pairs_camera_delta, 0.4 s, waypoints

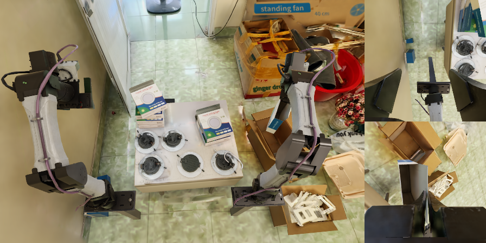R 448 -82 896, 52 6 85, 83 20 -52, 4. L -368 -56 792, 0 0 100, 100 -4 0, 87. Camera 962, -2 -48 -87

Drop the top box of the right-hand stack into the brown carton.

R: position x=+96 y=+24 z=+103 rotation rx=+4.4 ry=+14.8 rz=+23.7 grip=-2 | L: position x=+0 y=+0 z=+0
